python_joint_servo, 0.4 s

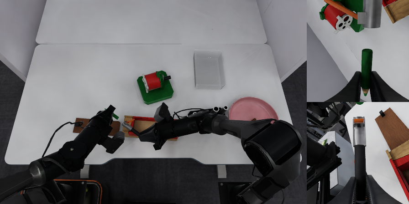R joints 35 106 -41 -81 -54 74, 194 34 135, -11 90 -43, 77 -20 -60, 11. L joints -47 67 -25 79 28 17, 260 152 189, 77 -22 -60, -39 58 -71, 10. Camera -4 -4 876, 41 0 -91, 0 -100 0
right.servo_j([0.603, 1.848, -0.715, -1.416, -0.934, 1.299])
right.gripper.move(0.011)
left.servo_j([-0.828, 1.172, -0.443, 1.377, 0.483, 0.297])
left.gripper.move(0.010)

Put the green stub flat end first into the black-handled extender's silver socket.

right.servo_j([0.623, 1.856, -0.754, -1.427, -0.924, 1.340])
right.gripper.move(0.000)
left.servo_j([-0.825, 1.172, -0.443, 1.377, 0.483, 0.297])
left.gripper.move(0.003)
